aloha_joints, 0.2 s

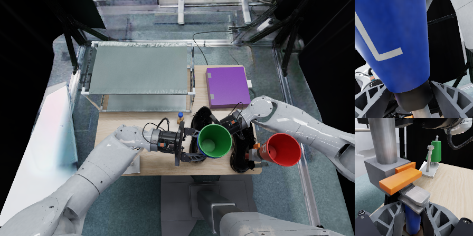R joints -46 -66 11 -67 35 -19 63, 289 96 120, -43 84 -34, 89 46 2, 21. L joints 69 -21 -31 -95 -50 -50 -63, 248 104 241, -14 -99 -3, -94 14 -32, 50. Camera 165 202 792, 32 0 -95, -1 -100 0
[1.206, -0.368, -0.535, -1.657, -0.871, -0.865, -1.093, 0.63, -0.803, -1.144, 0.200, -1.177, 0.609, -0.331, 1.105, 0.26]

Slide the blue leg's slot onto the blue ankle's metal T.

[1.205, -0.374, -0.537, -1.649, -0.872, -0.862, -1.098, 0.00, -0.803, -1.144, 0.200, -1.177, 0.609, -0.331, 1.105, 0.22]
